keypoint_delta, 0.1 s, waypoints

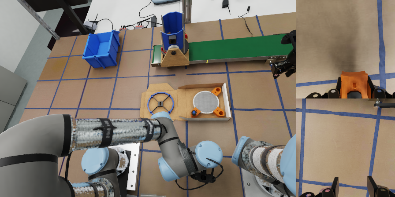R 457 681 378, 0 100 0, 100 0 3, 47. L 73 808 46, 0 100 0, -99 0 17, 39. Camera 859, -20 89 42, 98 22 0

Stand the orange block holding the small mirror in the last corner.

R500499501496501499505501498 L502466500538500493462500507
